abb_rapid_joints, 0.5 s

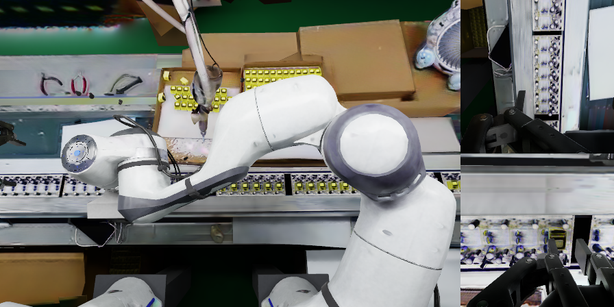R joints -18 69 76 -122 -79 115 98, 324 220 4, 1 3 -100, -1 100 3, 25. L joints -23 -39 51 -148 33 118 94, 338 433 201, 0 0 -100, 100 1 0, 88. Camera 191 -54 762, 29 1 -96, 0 -100 -1
T_ROB_R: MoveAbsJ [-18.1,68.6,75.6,-121.8,-79.2,114.5,97.8], vmax, fine, tool0;
T_ROB_R: g_MoveTo 25.1;
T_ROB_L: MoveAbsJ [-23.0,-38.6,51.0,-148.2,32.7,117.7,93.7], vmax, fine, tool0;
T_ROB_L: g_MoveTo 88.4;

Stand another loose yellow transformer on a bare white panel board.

T_ROB_R: MoveAbsJ [-26.3,66.8,81.3,-126.5,-75.6,110.6,94.6], vmax, fine, tool0;
